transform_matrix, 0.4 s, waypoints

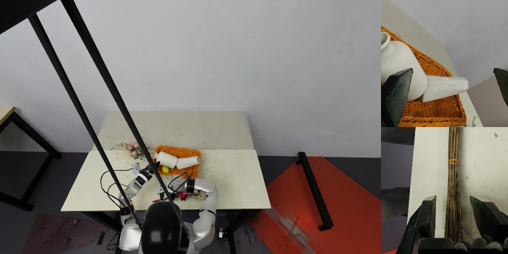R 222 13 32, -17 21 -96, 98 17 -13, 36. L 346 93 187, 83 -56 0, -34 -51 79, 81. Camera -95 -66 1014, 64 -3 -76, -2 -100 2
right matrix: -0.139 0.976 -0.168 0.222 0.963 0.173 0.207 0.013 0.231 -0.133 -0.964 0.032; gripper: 0.036
left matrix: 0.438 -0.344 0.831 0.346 0.654 -0.512 -0.557 0.093 0.617 0.787 0.001 0.187; gripper: 0.081

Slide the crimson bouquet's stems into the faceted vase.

right matrix: -0.133 0.977 -0.167 0.220 0.963 0.167 0.209 0.015 0.233 -0.133 -0.963 0.024; gripper: 0.000
left matrix: 0.439 -0.347 0.829 0.346 0.655 -0.508 -0.560 0.094 0.615 0.788 0.004 0.186
